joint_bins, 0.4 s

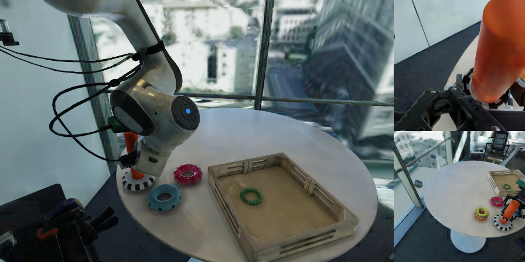R joints -1 19 1 -142 66 128 27, 405 140 88, -9 73 -68, 99 11 -1, 61. Camera 206 -425 495, 55 69 -48, 78 -63 -1

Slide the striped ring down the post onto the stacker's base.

128 142 129 133 135 132 118 139
